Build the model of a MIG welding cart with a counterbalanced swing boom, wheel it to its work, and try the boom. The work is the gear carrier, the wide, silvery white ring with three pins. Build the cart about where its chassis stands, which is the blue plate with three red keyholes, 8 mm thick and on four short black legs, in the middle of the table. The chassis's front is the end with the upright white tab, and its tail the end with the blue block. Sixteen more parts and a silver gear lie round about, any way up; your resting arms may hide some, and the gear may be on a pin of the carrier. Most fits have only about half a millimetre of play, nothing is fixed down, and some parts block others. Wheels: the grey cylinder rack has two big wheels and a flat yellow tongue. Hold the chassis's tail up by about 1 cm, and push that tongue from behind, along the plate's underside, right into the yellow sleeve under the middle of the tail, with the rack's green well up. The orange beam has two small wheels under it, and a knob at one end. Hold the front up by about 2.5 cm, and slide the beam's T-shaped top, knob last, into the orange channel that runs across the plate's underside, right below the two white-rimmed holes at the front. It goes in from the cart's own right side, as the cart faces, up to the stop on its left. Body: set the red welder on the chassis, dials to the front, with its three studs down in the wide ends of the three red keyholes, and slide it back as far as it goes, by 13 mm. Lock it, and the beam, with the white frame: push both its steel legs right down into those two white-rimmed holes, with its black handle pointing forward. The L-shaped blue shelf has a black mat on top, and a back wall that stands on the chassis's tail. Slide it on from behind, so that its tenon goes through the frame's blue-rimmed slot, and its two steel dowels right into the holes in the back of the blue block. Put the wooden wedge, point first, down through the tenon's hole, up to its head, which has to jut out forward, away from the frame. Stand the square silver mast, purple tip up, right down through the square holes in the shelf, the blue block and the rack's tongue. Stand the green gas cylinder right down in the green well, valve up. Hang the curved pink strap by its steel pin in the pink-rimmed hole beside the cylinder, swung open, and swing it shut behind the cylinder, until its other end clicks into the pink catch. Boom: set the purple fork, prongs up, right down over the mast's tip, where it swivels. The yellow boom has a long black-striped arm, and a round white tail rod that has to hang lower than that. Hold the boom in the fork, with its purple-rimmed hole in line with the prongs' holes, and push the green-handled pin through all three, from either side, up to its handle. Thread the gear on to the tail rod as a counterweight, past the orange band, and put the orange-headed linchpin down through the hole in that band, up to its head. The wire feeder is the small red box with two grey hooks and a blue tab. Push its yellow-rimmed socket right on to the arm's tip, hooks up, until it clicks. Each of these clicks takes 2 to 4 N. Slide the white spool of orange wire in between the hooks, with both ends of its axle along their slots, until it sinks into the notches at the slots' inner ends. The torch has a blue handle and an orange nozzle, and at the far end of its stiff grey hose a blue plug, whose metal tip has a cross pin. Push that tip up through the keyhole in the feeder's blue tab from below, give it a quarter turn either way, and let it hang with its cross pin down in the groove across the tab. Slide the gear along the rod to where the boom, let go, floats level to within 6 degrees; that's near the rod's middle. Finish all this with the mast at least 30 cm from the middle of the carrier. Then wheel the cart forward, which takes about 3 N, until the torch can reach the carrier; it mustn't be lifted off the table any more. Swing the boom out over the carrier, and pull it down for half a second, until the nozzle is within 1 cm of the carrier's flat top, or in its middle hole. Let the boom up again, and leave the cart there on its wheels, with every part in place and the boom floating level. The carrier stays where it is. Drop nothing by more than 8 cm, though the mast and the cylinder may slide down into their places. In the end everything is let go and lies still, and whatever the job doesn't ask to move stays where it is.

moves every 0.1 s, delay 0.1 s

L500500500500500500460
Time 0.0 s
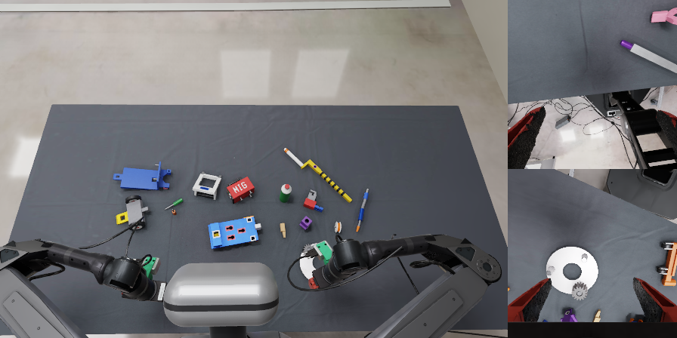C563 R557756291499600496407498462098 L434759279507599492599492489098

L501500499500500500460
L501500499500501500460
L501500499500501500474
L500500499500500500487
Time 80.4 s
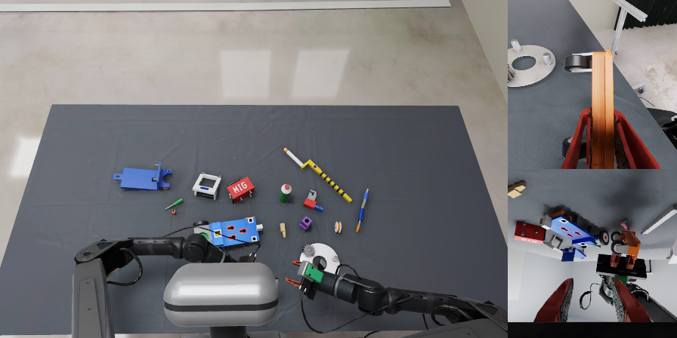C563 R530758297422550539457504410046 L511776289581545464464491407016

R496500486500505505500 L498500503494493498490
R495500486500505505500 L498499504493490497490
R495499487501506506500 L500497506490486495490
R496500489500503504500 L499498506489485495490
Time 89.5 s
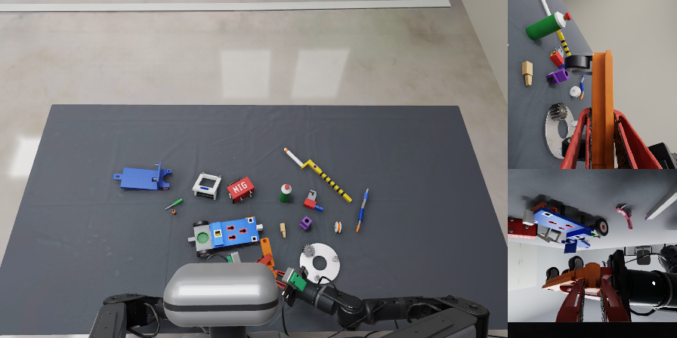C563 R518762296421540547449499414018 L517759308569511572534408482021

hold
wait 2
L497501497
L494500494
L492500493
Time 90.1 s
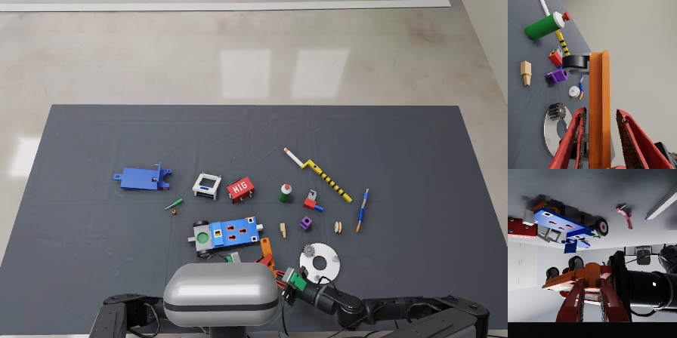C563 R518762296421540546449499414018 L517759308569510572533407482026

L494502496
L494502496
L493502495
L492502494
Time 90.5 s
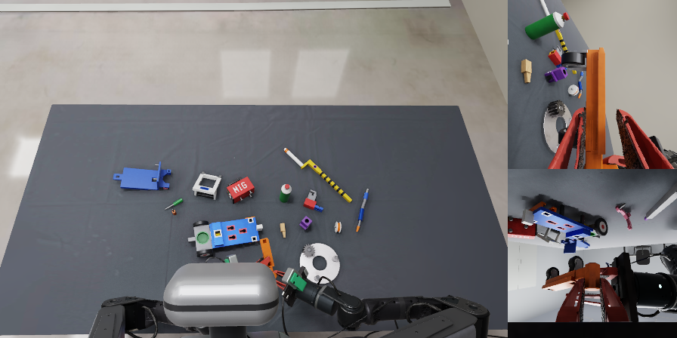C563 R518762295421540546449499414018 L515758306569510571533407482027

L493502495
L494502496
L494502496
L494502496
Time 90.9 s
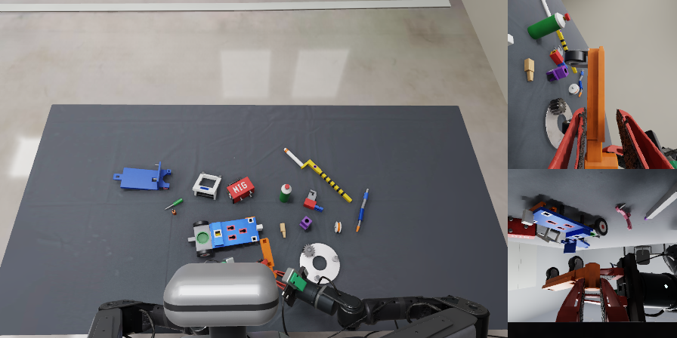C563 R518762295421540546449499414018 L513758304569510572533407482027

L495502496
L495502497
L496502498
L496502498
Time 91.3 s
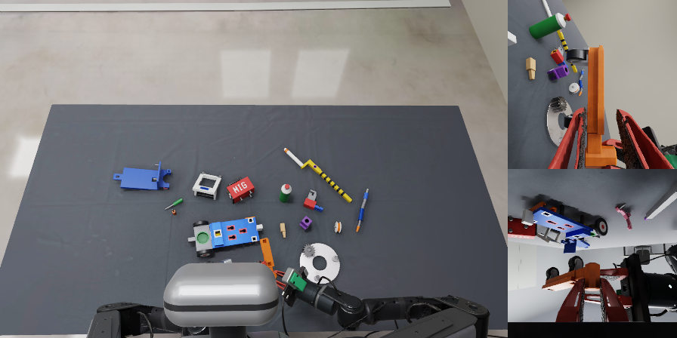C563 R518762295421540546449499414018 L512758303569510571533407482027

L496502498
L496502498
L496502498
L496502498
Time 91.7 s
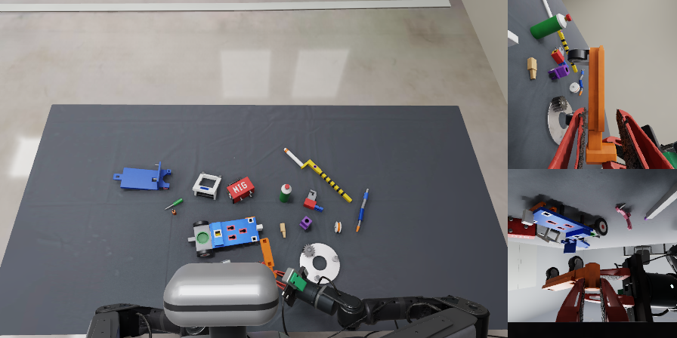C563 R518762295421540546449499414018 L511758302569510572533407482027

L497501497
L496502498
L496502498
L496502498
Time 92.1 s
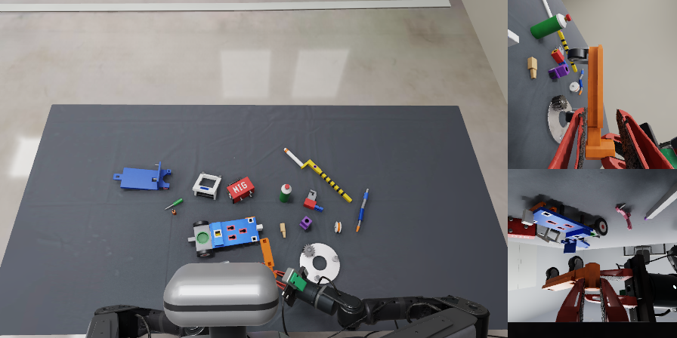C563 R518762295421540546449499414018 L511757301569510571533407482027

L497502498
L496501498
L496502498
L497502498
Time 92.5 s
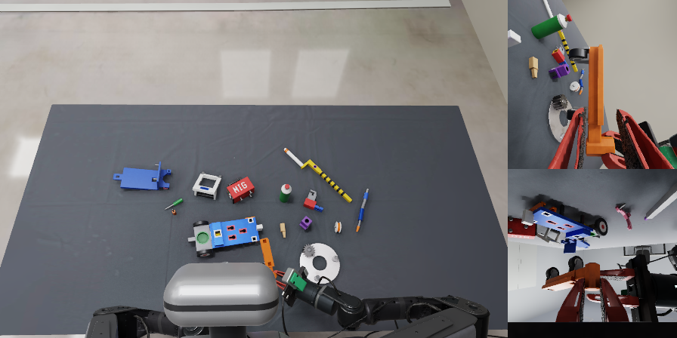C563 R518762295421540546449499414018 L510757301569510571533407482027

L498502499
L498502500
L498502500
L498502500
hold
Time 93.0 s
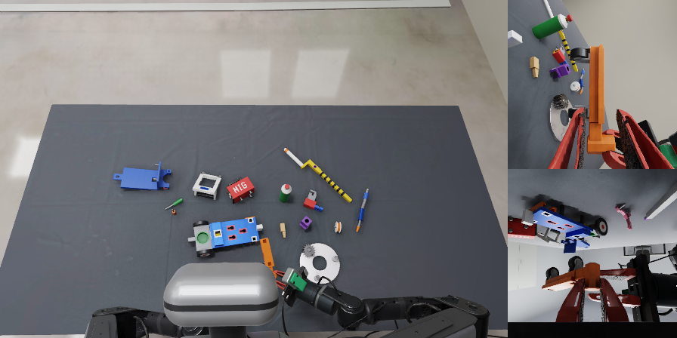C563 R518762295421540546449499414018 L509758300569511571533407482027

hold
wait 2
R499506500499500498490 L499499502501501502507
R497512501498501496490 L498499503502503503507
R495515501497501495490 L496498505502504504500
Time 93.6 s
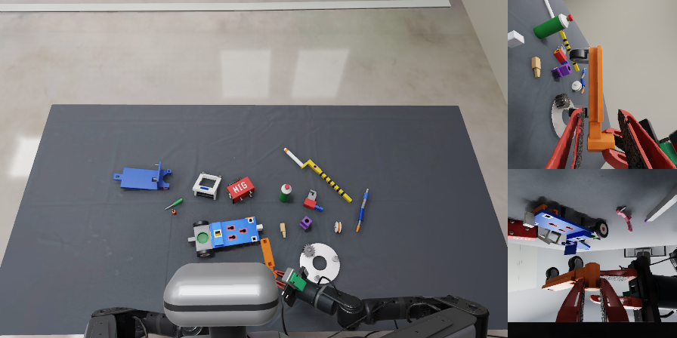C563 R518764296422542547448499414018 L509758300570511571534408481031

R494512500497500497490 L496498506503503504500
R494511501498500497490 L496498507503503504512
R495513501498501496490 L496499506503504504512
R494514501497501496490 L495499507503504504507
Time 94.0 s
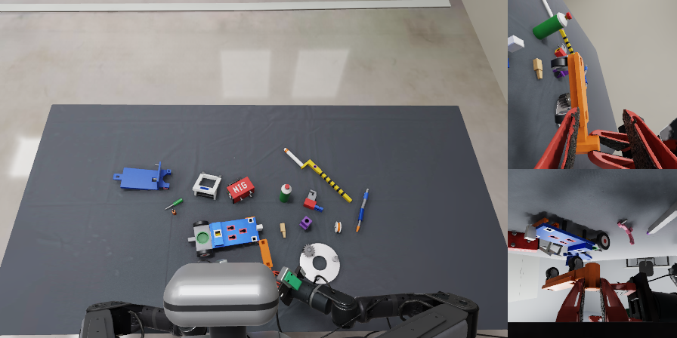C563 R517769296426548546447500415018 L508758301573513567538410477041

R494515500497500496490 L495499507503504504500
R494515501497500495490 L496499507503504505500
R494514501497501495490 L496499507503504505500
R494508500 L497498506503503503500
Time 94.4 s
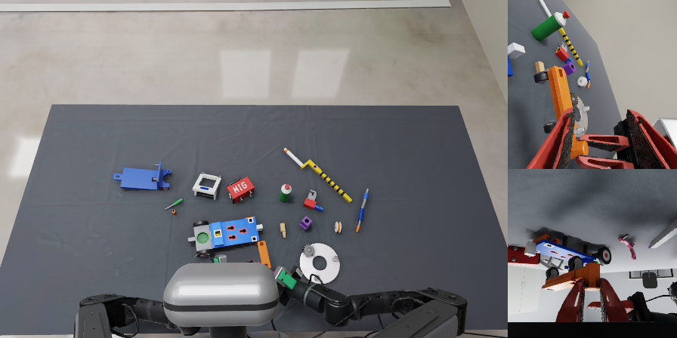C563 R516775297430556545446500416018 L507758303576516563542414472045

R494509500499500498490 L496499506503503503513
R496513501498500496490 L496501506502503504513
R495516501497501495490 L495501507503503504508
R494514501497501496490 L496500507503504504500
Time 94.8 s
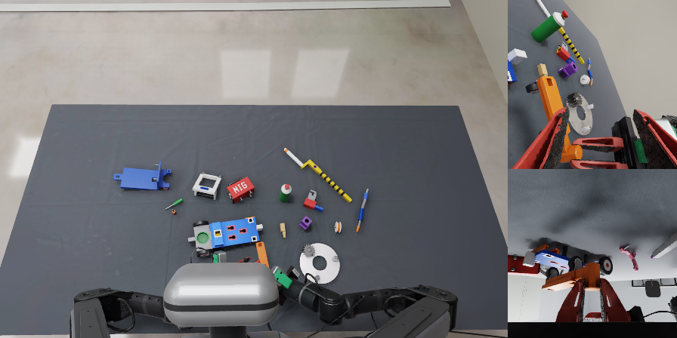C563 R515780297434561544444501417018 L506758305578517560544417467057

R493514501497500496490 L495501507503504505500
R494515500497500495490 L495501508504504505500
R495509501499500497490 L496500507502502503500
R494509500499500498490 L495502508503503505513
